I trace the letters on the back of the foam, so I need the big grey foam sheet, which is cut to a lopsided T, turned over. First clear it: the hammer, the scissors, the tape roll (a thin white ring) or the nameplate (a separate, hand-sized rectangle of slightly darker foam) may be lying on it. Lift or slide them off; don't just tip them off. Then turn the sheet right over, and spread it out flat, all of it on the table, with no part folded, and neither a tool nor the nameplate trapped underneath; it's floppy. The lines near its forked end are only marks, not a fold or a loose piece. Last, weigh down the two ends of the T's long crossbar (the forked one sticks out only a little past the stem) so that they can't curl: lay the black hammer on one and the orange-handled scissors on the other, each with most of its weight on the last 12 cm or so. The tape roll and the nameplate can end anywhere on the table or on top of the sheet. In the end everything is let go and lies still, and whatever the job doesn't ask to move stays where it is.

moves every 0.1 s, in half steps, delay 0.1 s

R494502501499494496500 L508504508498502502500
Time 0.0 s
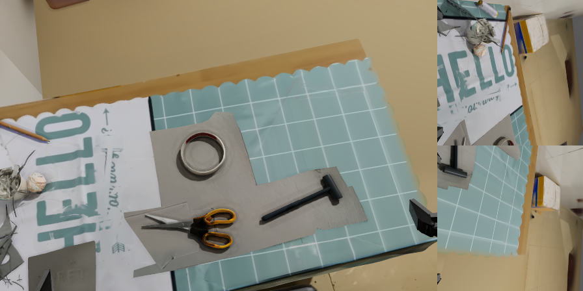C570 R585658293464559572590501544106e603624171 L424655261504557582600503493107e456627140

R490506500497490493500 L517508514493504503500
R486508499498488491500 L524508520493508503500e441496506
R484508499496486491500e558470517 L524506522493508505500e437494509
R488504499497490495500e554468514 L516508510493504503500
R494506499497490493500 L520502513496504501500
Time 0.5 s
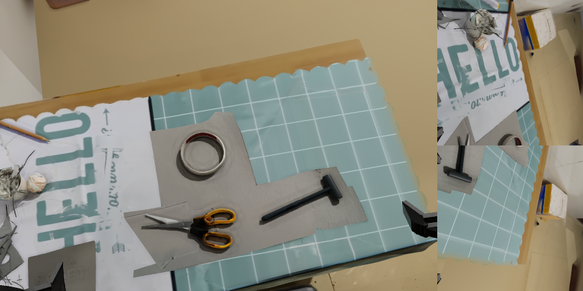C570 R582659294462563568586497552106e611622173 L428658264505562578599505490107e447627142

R492508498498490491500 L521506517493506503500e455506519
R488510497496488491500 L524506522493508503500e447508525
R486510497495486493500 L522508519493508505500
R490504500499490496500e529486517 L517502514497504503500
R490504500499492494494e529486519 L519502514498504502500
